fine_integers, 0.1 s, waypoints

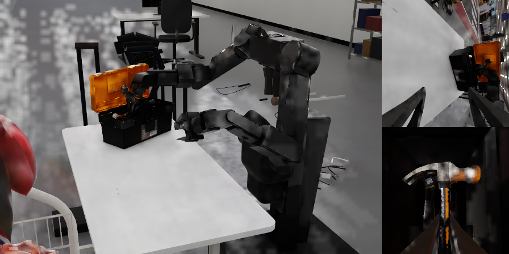R 546 -383 129, 42 24 -87, 50 -86 1, 13. L 485 170 223, 50 -75 -43, 0 -50 87, 59. Camera 980 1692 822, -32 -88 -34, -94 34 0
54616,-38301,12939,-28249,-7687,-7351,1317,48460,16994,22275,20380,3150,5494,5874

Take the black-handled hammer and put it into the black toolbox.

54886,-37547,6939,-28742,-7849,-5611,0,48451,17079,22290,20383,3143,5502,5966
